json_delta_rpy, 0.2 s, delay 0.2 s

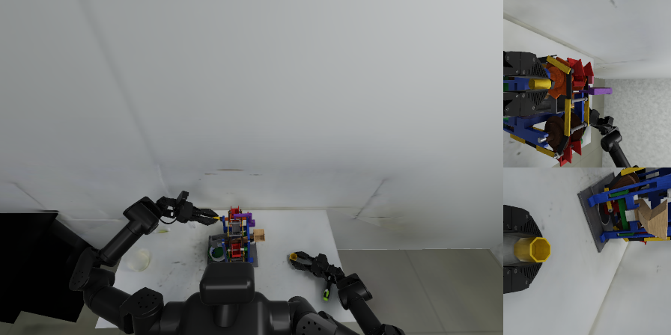R 320 -326 23, 49 71 -51, 82 -57 0, 36. L 416 87 304, 4 -87 -49, -100 -5 0, 16. Camera -91 -56 1232, 67 -3 -74, -2 -100 2

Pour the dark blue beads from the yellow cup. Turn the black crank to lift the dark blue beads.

{"right": {"grip": 0.00}, "left": {"position": {"x": -1.8, "y": -0.2, "z": 0.6}, "rotation": {"roll": -0.2, "pitch": 0.2, "yaw": -0.2}, "grip": 0.10}}
